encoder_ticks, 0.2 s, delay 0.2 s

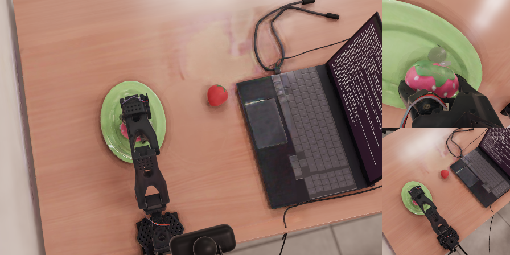R joints 2 37 -24 89 33, 228 -8 18, -20 1 -98, -87 -46 17, 72. Camera -308 6 1423, 35 -10 -93, -27 -96 0
2075,2465,1774,3061,2418,72

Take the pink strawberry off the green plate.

2118,2280,1902,3053,2418,32
